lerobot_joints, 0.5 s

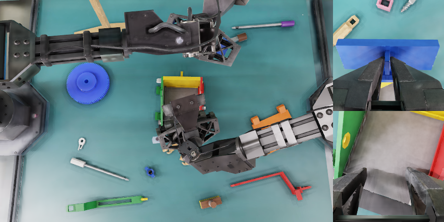R joints 18 33 10 -48 59 120, 4 -12 21, 62 20 -76, 29 -96 -2, 44. L joints 5 29 -23 27 71 -59, 143 -66 195, 44 -19 -88, -47 -88 -5, 4. Camera -156 -7 792, 22 4 -97, 0 -100 -5
{"right_j1.pos": 17.9, "right_j2.pos": 33.1, "right_j3.pos": 9.8, "right_j4.pos": -47.7, "right_j5.pos": 59.0, "right_j6.pos": 119.6, "right_grip.pos": 59, "left_j1.pos": 5.2, "left_j2.pos": 29.1, "left_j3.pos": -22.6, "left_j4.pos": 27.0, "left_j5.pos": 71.4, "left_j6.pos": -59.2, "left_grip.pos": 6}

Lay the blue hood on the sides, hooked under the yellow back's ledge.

{"right_j1.pos": 17.6, "right_j2.pos": 34.0, "right_j3.pos": 10.1, "right_j4.pos": -47.6, "right_j5.pos": 58.1, "right_j6.pos": 118.5, "right_grip.pos": 60, "left_j1.pos": 12.5, "left_j2.pos": 32.9, "left_j3.pos": -27.2, "left_j4.pos": 6.9, "left_j5.pos": 74.9, "left_j6.pos": -59.3, "left_grip.pos": 0}
